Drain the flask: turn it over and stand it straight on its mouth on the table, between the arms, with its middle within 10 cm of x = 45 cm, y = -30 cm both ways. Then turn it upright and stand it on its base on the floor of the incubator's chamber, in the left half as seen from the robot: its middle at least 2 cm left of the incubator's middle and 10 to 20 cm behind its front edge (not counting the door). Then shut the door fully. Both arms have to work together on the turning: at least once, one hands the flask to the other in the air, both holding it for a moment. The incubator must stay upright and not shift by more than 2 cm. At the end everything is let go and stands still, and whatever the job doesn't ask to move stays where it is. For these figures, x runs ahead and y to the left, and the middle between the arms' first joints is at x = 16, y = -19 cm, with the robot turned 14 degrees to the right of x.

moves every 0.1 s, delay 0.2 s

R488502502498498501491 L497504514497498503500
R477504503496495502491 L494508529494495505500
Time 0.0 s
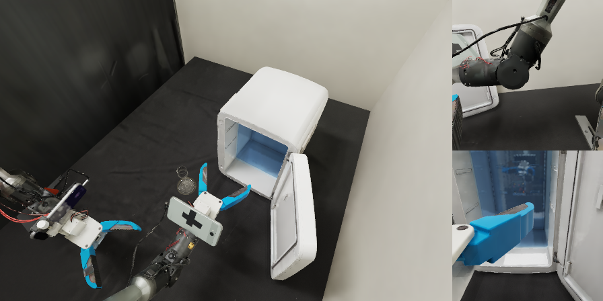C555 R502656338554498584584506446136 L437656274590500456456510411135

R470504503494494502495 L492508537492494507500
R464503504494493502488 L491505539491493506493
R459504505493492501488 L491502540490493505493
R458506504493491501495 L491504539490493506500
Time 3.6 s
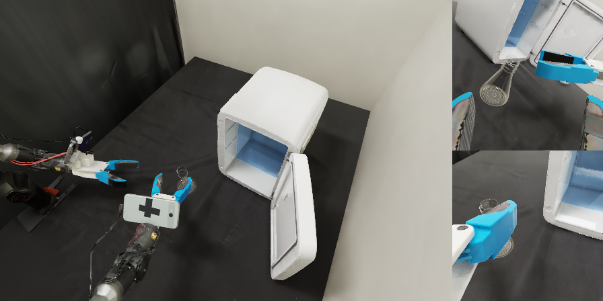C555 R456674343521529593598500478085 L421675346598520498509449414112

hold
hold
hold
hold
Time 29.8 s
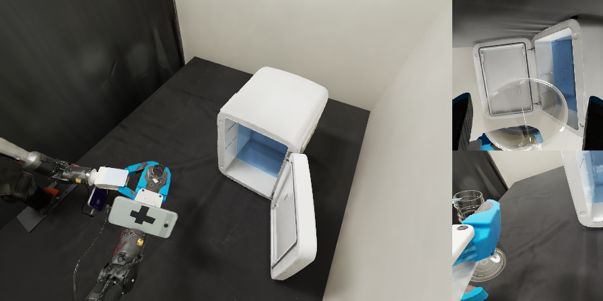C555 R447654341515514598588542480033 L441677337598519492510491599117

R499498501
R514496500500502497490
R530494499499504494490
R535492498499505493490
R538497500498506493490 L491499502
R540502502497506492490 L482498504
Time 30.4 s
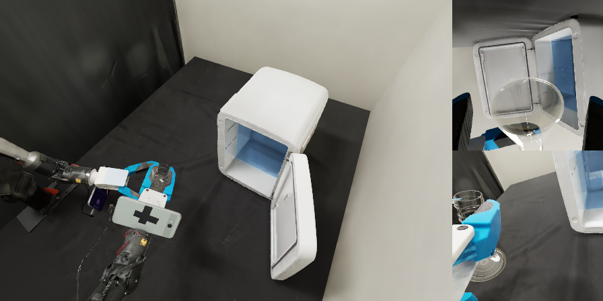C555 R454653341520513597590537477033 L441677337598519492510491599117

R543505503497507492490 L475496506
R532505503498505494490 L480496504
R531507505498505493490 L483496503
R534509508498506492490 L483497503
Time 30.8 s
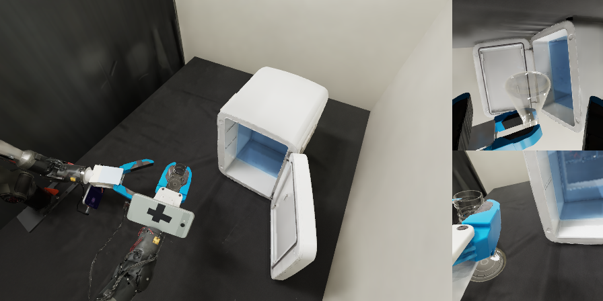C555 R467654341527515595591529469032 L435676339598519493509490599117

R540511509498507491490 L481497504
R532508507499506493490 L485499503
R534507506499506493490 L491501501
R537508508499507493490 L496503500
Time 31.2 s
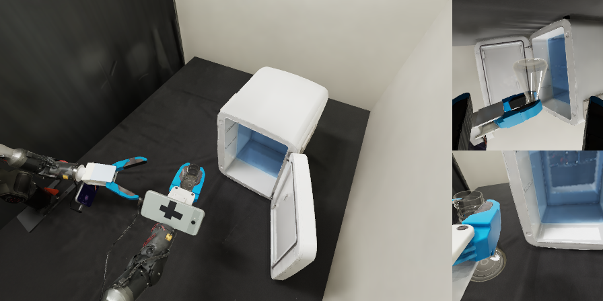C555 R477659344534515593591520464032 L430674340598518492509490599117

R543510509499508492490 L498503500
R534508506499506494490 L498503500
R534507508499506494490 L498503500
R536506512499506493490 L499503501
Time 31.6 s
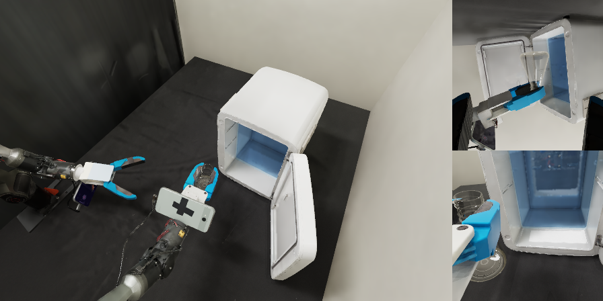C555 R488663346541514590590512458032 L430674340598518492510490599117

R541508515498507492490 L499502500
R533506510498506494490
R532505514499505496490
R533504520499504496490
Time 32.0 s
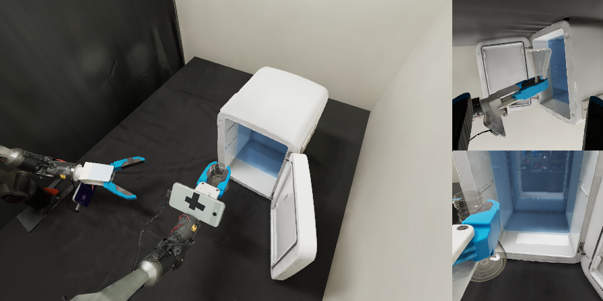C555 R498667350546513588588505453032 L429674340598519492510491599117

R536505525499504496490
R528504518499503497490
R525504521499502498490
R526504526
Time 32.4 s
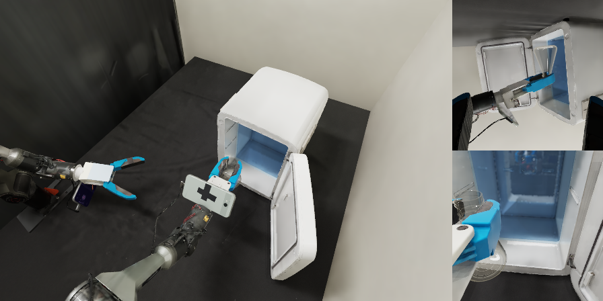C555 R508669358549512586587501450032 L429674340598519492510491599117

R528505532
R521505524
R519505525
R520504529
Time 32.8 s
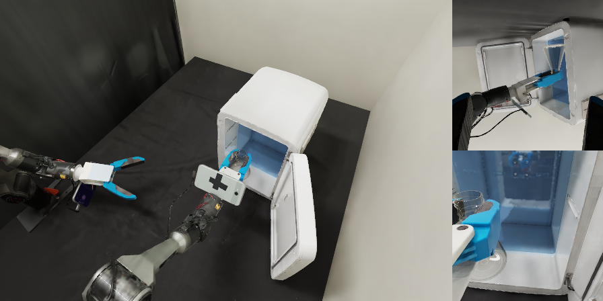C555 R516670367550511586586500449032 L429674340598519492510491599117

R523504534
R518504525
R518504525
R520504529
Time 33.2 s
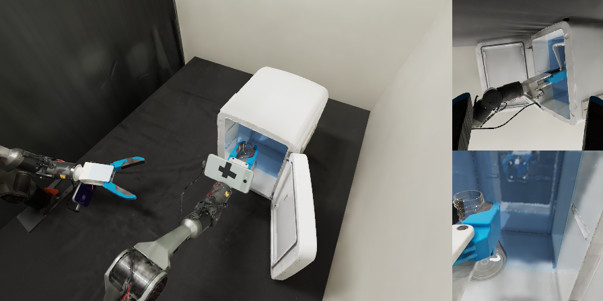C555 R522671377550511586586500449032 L429674340598519492510491599117

R522502531
R518503525
R514507519
R512510515
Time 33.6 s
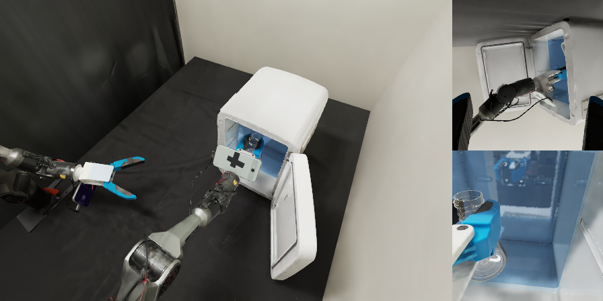C555 R528673387550511586586500449032 L429674340598519492510491599117

R510510512
R508509510
R507506508
R506504507
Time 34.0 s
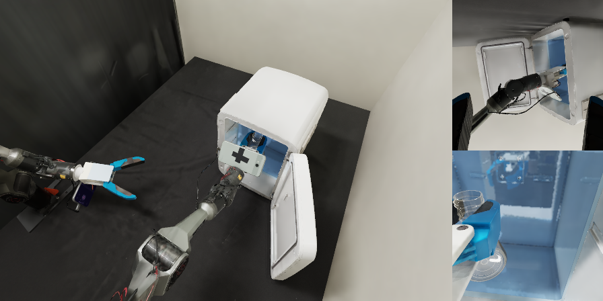C555 R531677392550512586586500449032 L429674340598519492510491599117

R505502506
R505502506
R505502506
R504502505
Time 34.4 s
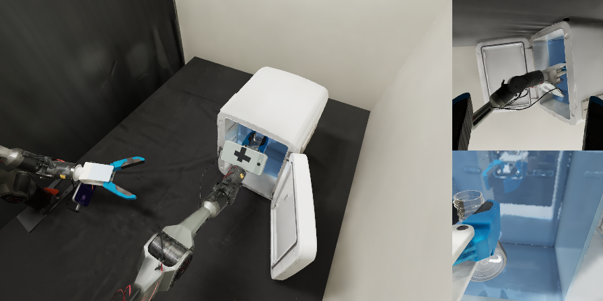C555 R533679394550512586586500449032 L429674340598519492510491599117

R503500502
R502499501
hold
hold
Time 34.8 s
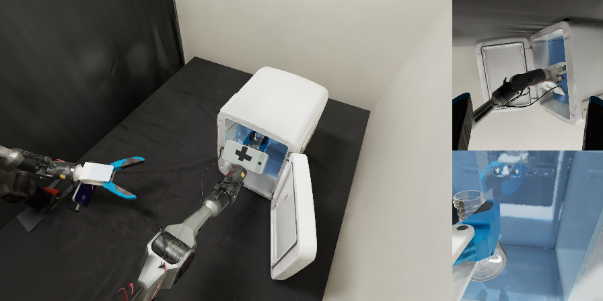C555 R534680395550512586586500449032 L429674340598519492509491599117

hold
hold
hold
hold
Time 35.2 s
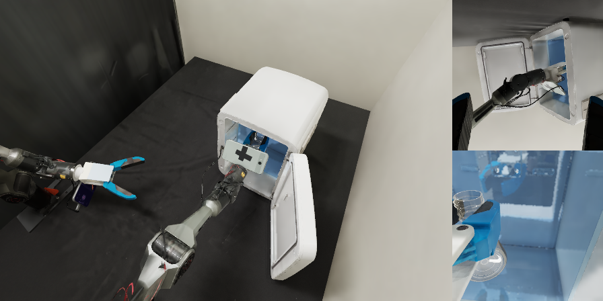C555 R534680395550512586586500449032 L429674340598519492509491599117

hold
hold
hold
hold
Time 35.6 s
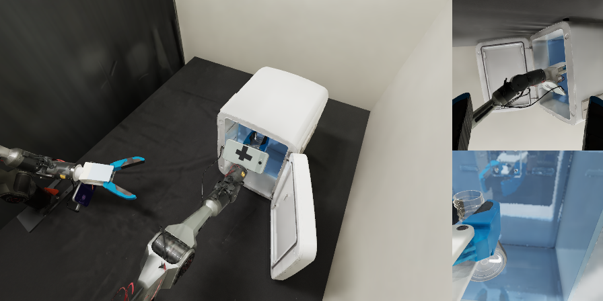C555 R534680395551513585586500449032 L429674340598519492509491599117

R500501499
R500504499
R500504499
R499503500
R499503500500499500525
R499503500500499500525
R499503500500500500520
R499503500
R498503500
R498504501
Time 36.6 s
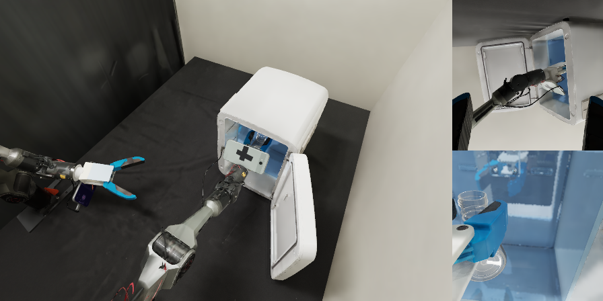C555 R535680395550513586586500449056 L429674340598519492509491599117

R498504501
R491502489
R485499478
R480494468
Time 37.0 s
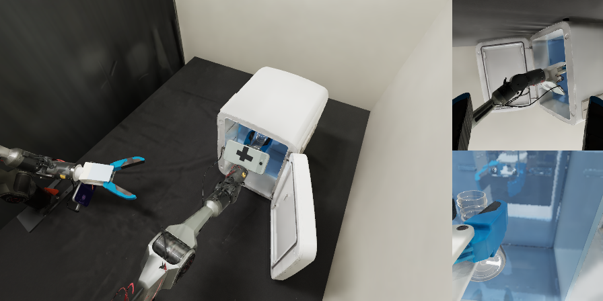C555 R534681394550513585586500449056 L429674340598519492509491599117

R479483465
R484479473503500498500
R485479472503500498500
R485483468
